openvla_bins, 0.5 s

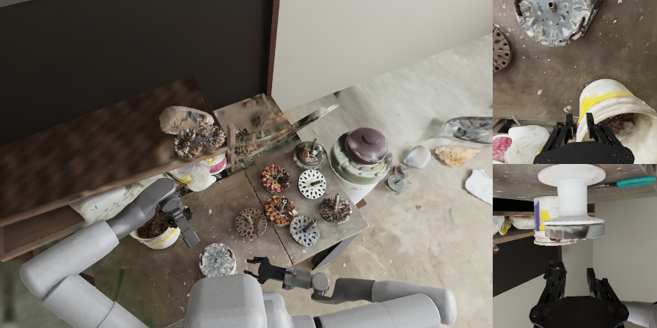R 8 372 1069, -94 -10 34, -26 84 -48, 32. L -229 216 1078, 2 50 87, -83 50 -27, 20. Camera 1276, -1 -50 -87

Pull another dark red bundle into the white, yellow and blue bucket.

128 128 128 128 128 128 111 166 146 121 128 131 133 73
